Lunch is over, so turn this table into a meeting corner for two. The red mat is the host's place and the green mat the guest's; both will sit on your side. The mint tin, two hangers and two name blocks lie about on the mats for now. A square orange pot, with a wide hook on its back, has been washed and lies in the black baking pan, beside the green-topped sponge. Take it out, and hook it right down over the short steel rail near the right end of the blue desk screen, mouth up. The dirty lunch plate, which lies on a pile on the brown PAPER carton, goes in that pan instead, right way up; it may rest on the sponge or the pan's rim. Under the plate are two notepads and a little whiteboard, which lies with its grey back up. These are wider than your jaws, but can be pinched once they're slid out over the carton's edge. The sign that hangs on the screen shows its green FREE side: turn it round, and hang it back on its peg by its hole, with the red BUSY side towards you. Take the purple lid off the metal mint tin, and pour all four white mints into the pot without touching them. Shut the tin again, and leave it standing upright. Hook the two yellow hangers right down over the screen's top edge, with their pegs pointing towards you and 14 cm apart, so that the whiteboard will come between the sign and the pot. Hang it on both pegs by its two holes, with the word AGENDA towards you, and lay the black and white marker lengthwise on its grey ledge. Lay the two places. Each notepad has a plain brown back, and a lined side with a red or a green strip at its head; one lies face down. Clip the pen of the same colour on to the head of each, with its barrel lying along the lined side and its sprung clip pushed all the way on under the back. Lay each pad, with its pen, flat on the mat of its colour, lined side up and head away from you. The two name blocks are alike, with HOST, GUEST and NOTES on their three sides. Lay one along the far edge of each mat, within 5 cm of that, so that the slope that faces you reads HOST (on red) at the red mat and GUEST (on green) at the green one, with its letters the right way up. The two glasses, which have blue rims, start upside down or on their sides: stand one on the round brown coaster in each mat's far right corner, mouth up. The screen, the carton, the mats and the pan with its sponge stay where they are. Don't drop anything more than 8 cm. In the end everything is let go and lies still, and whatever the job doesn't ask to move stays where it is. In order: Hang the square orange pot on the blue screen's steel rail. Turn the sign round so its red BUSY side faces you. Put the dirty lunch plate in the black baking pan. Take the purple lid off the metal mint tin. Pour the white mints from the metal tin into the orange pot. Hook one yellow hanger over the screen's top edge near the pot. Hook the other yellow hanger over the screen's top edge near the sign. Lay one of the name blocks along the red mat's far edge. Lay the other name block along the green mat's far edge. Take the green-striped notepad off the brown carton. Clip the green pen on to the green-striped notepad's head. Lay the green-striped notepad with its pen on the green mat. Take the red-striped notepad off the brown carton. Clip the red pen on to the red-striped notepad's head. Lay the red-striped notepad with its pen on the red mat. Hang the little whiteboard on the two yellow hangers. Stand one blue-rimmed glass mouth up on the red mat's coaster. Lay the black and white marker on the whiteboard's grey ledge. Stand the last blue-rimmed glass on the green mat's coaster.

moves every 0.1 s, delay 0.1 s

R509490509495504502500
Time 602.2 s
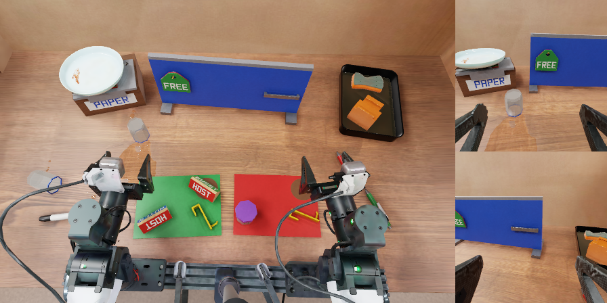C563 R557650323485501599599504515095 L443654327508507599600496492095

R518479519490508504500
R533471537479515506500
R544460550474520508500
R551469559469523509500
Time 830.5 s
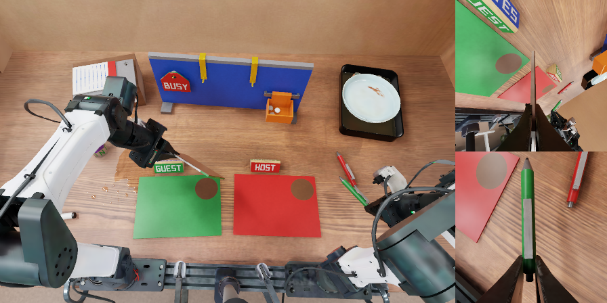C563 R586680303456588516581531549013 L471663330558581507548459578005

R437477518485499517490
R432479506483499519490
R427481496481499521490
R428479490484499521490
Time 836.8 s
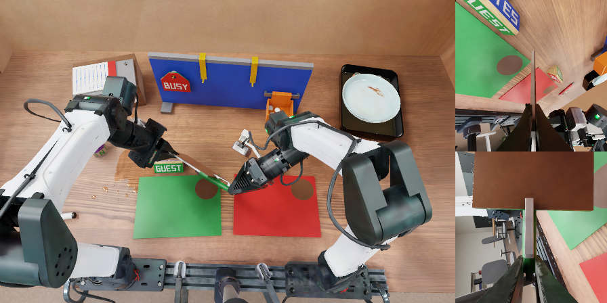C563 R503665307420541457531591529013 L470663330557582507549459577005

R488497503497501501490 L502498499
R488497504497501501490 L503498499
R489497503497501501490 L503498499
R489498503496501501490 L502498500
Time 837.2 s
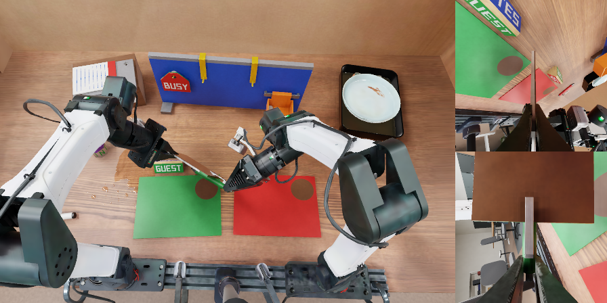C563 R500665309420542458531590530013 L470663330557582507548460578005

R489498503496500501490 L502498500
R488498503496500501490 L502499500
R489498502497500502490 L502499500
R489498502497501502490
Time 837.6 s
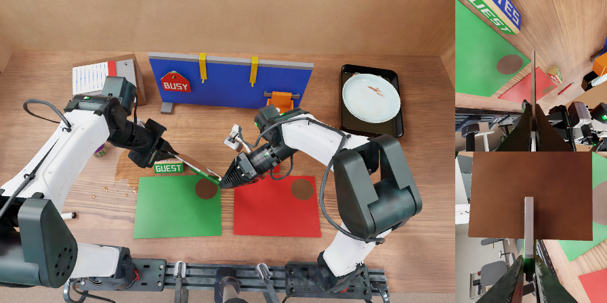C563 R498666311420542457531590530013 L470663330558581507548460578005

R491497500497501501490
R494498501496501500490
R496499504497501500490
R496499505
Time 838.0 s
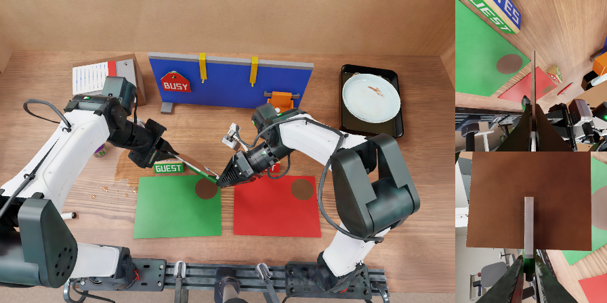C563 R497666312420542458532590529013 L470663330557582507548460578005

R496498504
R497498503 L502499499
R497497503 L502499498
R497497503 L502499499
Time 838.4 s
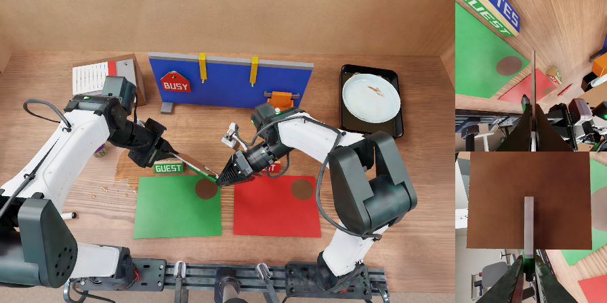C563 R496666312420542457532590528013 L470663330557582508548459578005

R497497503 L502499499
R497497502 L502499499
R497497503 L502499499
R497497502 L502499499
R497497502500501501537 L502499499
R497497502500501501537 L502499498
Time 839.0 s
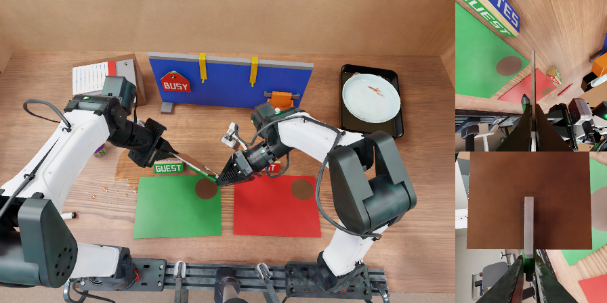C563 R496666313420542458532590529024 L471663330558581507548459578005

R498498501499501501525
R500499498
hold
hold
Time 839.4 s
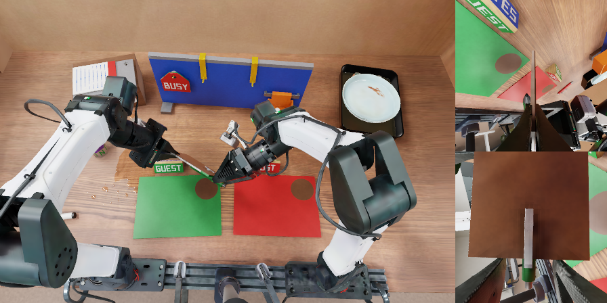C563 R496666313419541458532591528048 L471663330558581507548459577005

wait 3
R508499503500501499500
R516499507501501498500
R521493510
R524489515504500499500 L498502501
R529480522508502494500 L497502501
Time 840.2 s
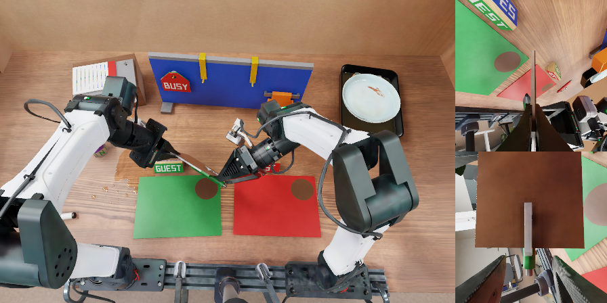C563 R501662315418540458533591524048 L471662329559580507548458577005

R534473527511504488500 L497502501
R530471533516508476500 L500502497507506503495
R524471535521510465500 L503502493513513505495
R525474538519515456500 L507499493523523507495
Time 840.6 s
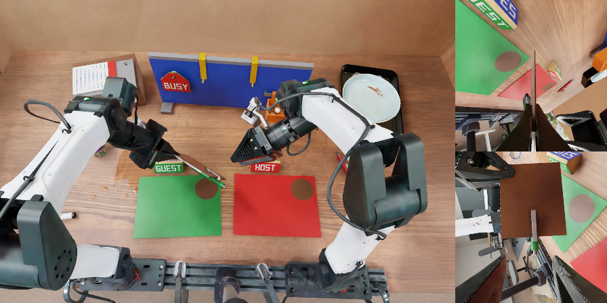C563 R508651325423556471548582532048 L472662327559580507551456574005

R529482540515520451500 L509495498530530509495
R531491539513522452500 L510495500534534511495
R531496539513523455500 L510496501536536512495
R521521527507517466500 L510498501536537513495
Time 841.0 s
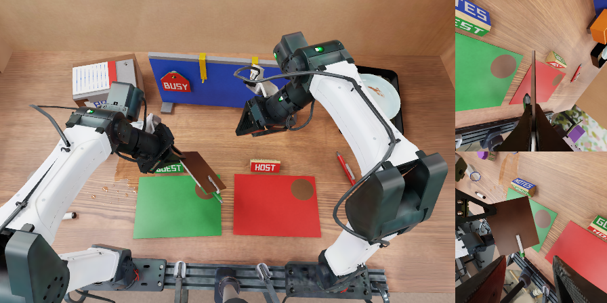C563 R513641336448585494580551532048 L477659326559580515572441537005

R514542515501512476500 L509499501537537514495
R511540506498508484500 L509500501537537514495
R512531499495505487500 L509500502538536515495
R512519498497503490500 L510500502538536515495
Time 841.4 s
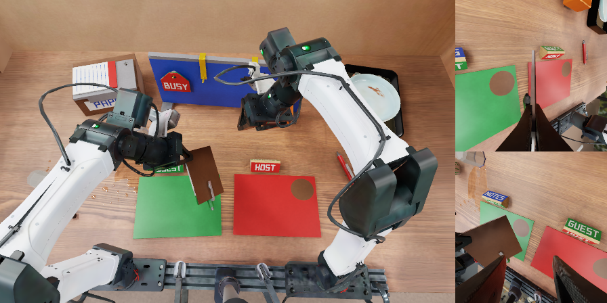C563 R514648340460592499589539525048 L482658325559577523581443484005

R510515499498502491500 L510500502539535516495
R510515498498501492500 L510501502539534517495
R509515498498501492500 L510501502540533517495
R508512498498501494500 L509502503540533518495
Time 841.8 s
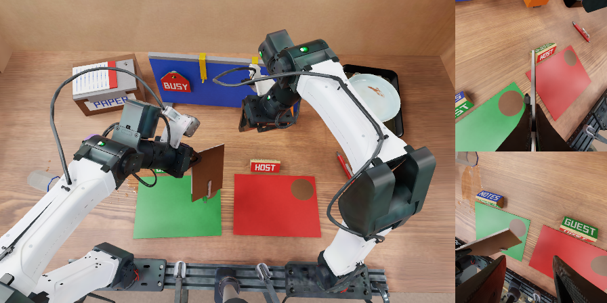C563 R515649340464593499590535524048 L487656324562572532571467437005

R505508499499501496500 L509503503540532519495
R503504499 L510504503541531519495
R501502499 L510504503542530519495
L510504503542529520495
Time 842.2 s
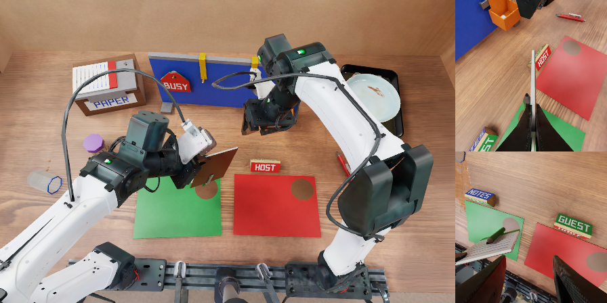C563 R516651340467594498592532523048 L492657323566564539546506412005

L510505504543528520495
L511506504544526520495
L510507503544525521495
L510511503543524522495
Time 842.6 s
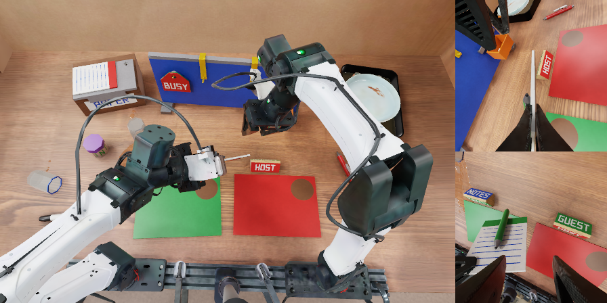C563 R516652340467595498592532523048 L498658322571554545516550415005

L510515504543523523495
L511516503544521523495
L511517503545520523495
L510518503545518523495
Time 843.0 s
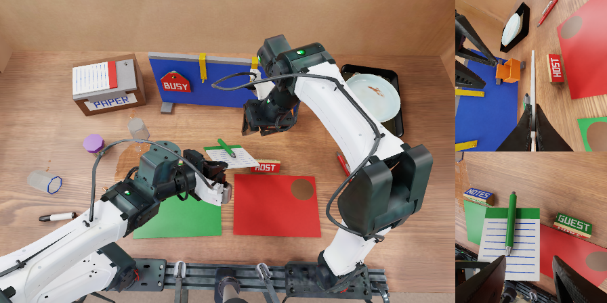C563 R516652339467595498592532523048 L503660321577542549488584447005

L509518503545516522495
R497494503501499502500 L509511506539511518495
R495489505502499503500 L510504509533507515495
R495489505503499503500 L505501510521502510495
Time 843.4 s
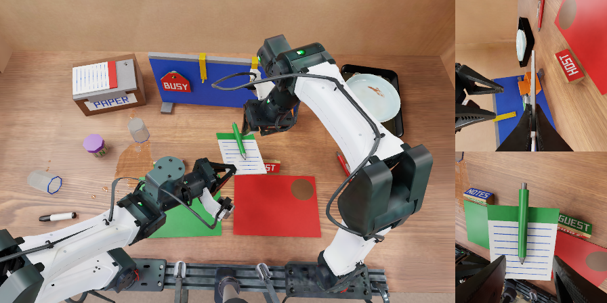C563 R516652340467595498592532523048 L508662321581529551472595490005

R495489505503500503500 L500503509512499507495
R496490504502500503500 L497503507506497505495
R496490504502499503500 L498503507504497503495
R496490504502499503500 L497502507503497502495
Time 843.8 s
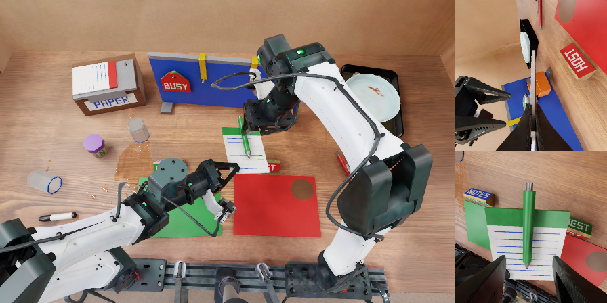C563 R516651340467595498592532523048 L509662321581528551468595499005

R496490504502499503500 L497503506502497502495
R497492503 L498502505501497502495
R498496502 L498501504501497501495
R499498501 L499500503
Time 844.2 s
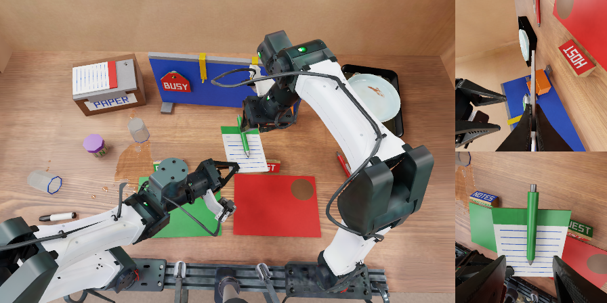C563 R515649341465594500591534524048 L508663322580529553466594500005

hold
hold
hold
hold
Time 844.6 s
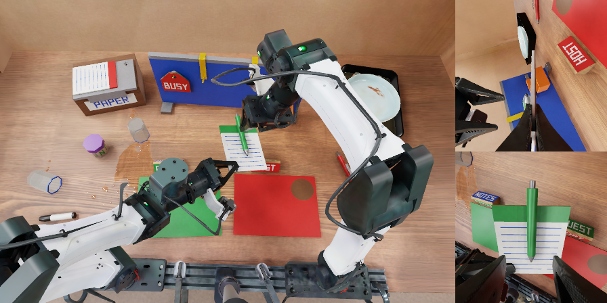C563 R515649341465594500591534524048 L508663323579529554466594500005

R497510501500501500507
R494521501499502501507
R493528499
R494533492495501499500
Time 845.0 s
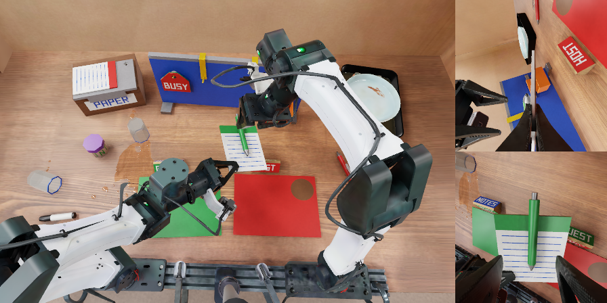C563 R513652343463593503590535525055 L508663323579529554466594500005

R493530492496501499500
R494528492496502498500
R497523491495502498500
R499518492496502498500
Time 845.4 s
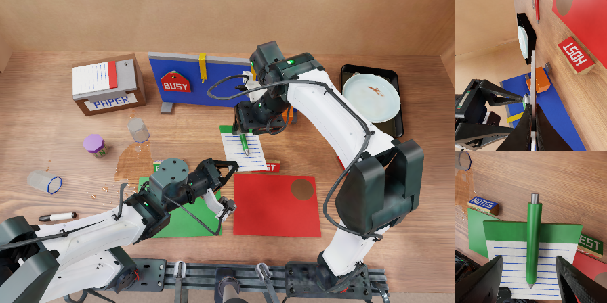C563 R511658343463593502590535526055 L508663323579529554466594500005

R501514494496502498500
R501512494497502498500
R501511493497502498500
R501511493497501498500
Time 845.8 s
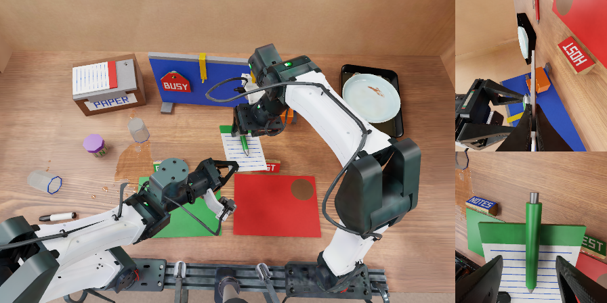C563 R511659343463593502590536525055 L508663323579529554466594500005

R501511493497501498500
R501507496
R501504498
R501503499
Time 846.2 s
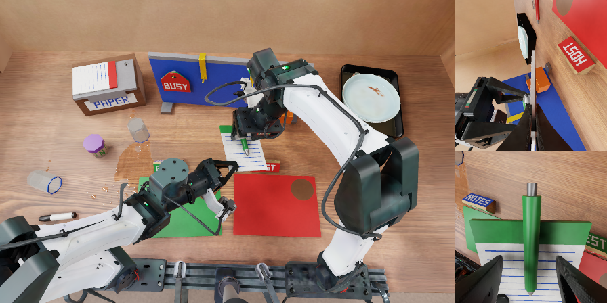C563 R511661341464593499591535523055 L508663323579529554466594500005

R501502499500501499460
R501501500500500500460
R501499501500500500466
R501499501501500500485
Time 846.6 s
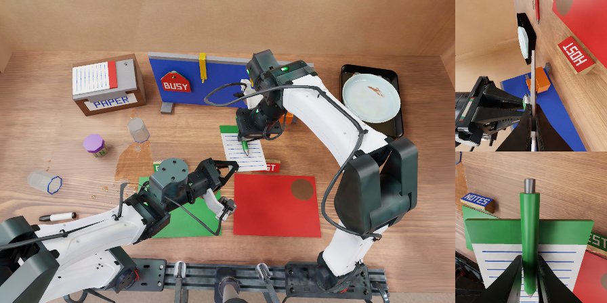C563 R511662341464593499591535523013 L508663323579529554466594500005

R501499501501500500489
R501499501500500500489
R501499501500500500489
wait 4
L500500500500500500540
L500500500500500500540
L500501500500500500540
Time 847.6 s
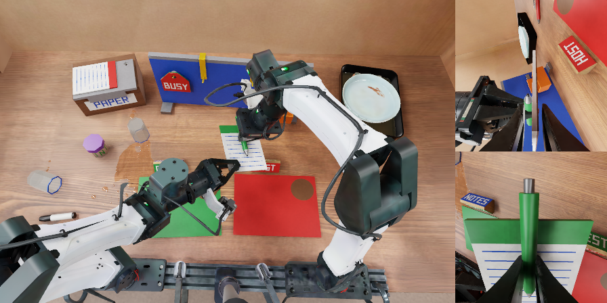C563 R511662341464593499591535523013 L508662323579528554466594501043

L500501500500500500532
L500502500499500500524
L500503499499500501508
L500503499
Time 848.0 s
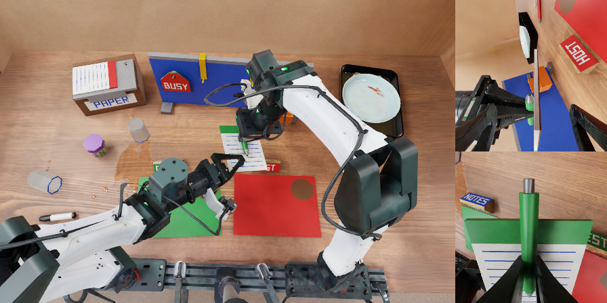C563 R511662341464593499591535523013 L508662323579527555467594501075

L500502500
L499502500
L499502500
hold
L494497498
L488493497500500499500
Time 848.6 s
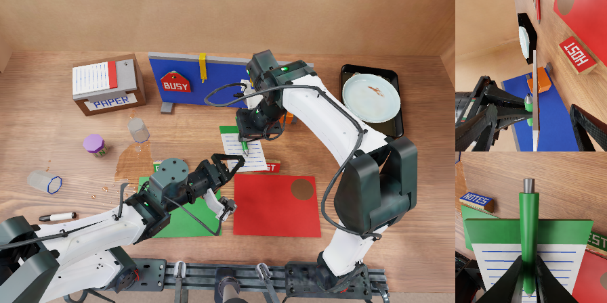C563 R511662341464593499591535523013 L508664322579530554465594499075

L483486491502500497500
L480486486502501497500
L469490478499500496500
L460490475497497495500
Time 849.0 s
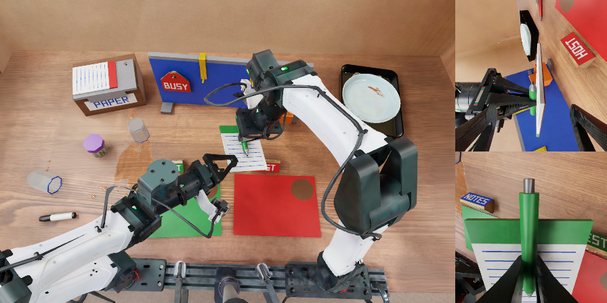C563 R511661341464593499591535523013 L501659320578528556466594499075

L453482498495486486500
L451476524493475477500
L450478542487470472500
L450477546485469469500
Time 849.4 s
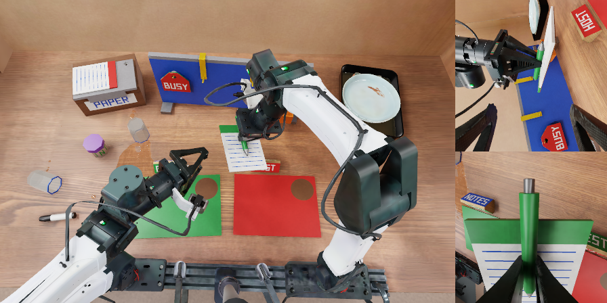C563 R511661341464593499591535523013 L484650326567518572484598490075

L449481548484468467500
L447478548485466466500
L445482548485465466500
L443484548487463466500
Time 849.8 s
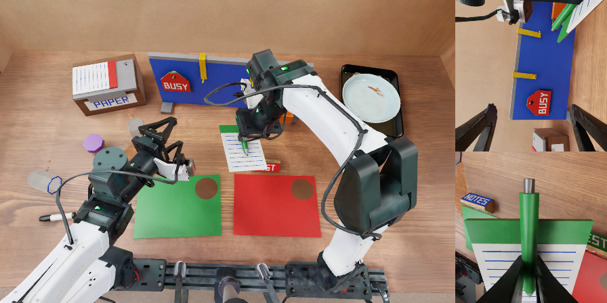C563 R511661341464593499591535523013 L469646342544518588519594472075

R491505494501502497490 L441488548487462466500
R481510487502503494490 L439492546487461466500
R464519475502506491490 L438492546488460466500
R455527464501508488490 L438494545489460466500
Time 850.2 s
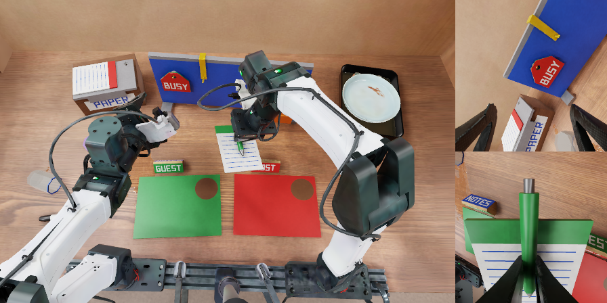C563 R503662339466594503591532526013 L452646359514528595556577469075

R448527460500512487490 L438495544490459467500
R445525465502515488490 L438495544491459467500
R446527467502517487490 L438497543492459468500
R447524469504517487490 L437498543493458469500
